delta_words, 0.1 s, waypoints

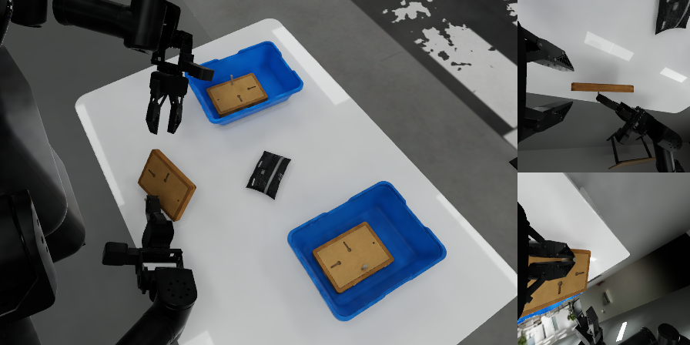R -295 883 427, -32 26 91, 39 -84 38, 6. L -264 797 578, -22 70 -68, -53 -67 -52, 56. Camera 934, -1 87 50, 100 1 0

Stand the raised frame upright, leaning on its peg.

R right 0 tipaway 0 close 6 L left 6 down 17 near 16 tipnear 1 open 1
